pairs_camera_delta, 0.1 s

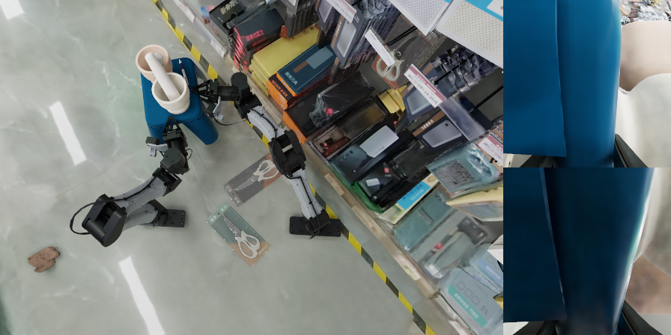R -208 -279 1162, -100 -3 4, -3 -28 -96, 35. L -287 -166 1132, -22 -93 28, -3 -28 -96, 35. Camera 1271, -3 -26 -97

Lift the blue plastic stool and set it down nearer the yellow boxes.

R: position x=+10 y=+1 z=+22 rotation rx=-1.2 ry=-1.4 rz=-1.7 grip=-35 | L: position x=+10 y=+6 z=+25 rotation rx=-0.4 ry=-1.7 rz=+1.4 grip=-35
